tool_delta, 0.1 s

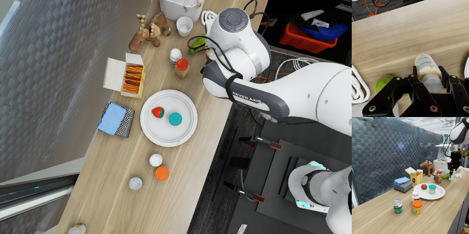R 120 937 309, -3 100 -1, -59 -2 -81, 44. Camera 1040, -1 99 13, 100 1 0

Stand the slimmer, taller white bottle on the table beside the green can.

R501542486502503502459
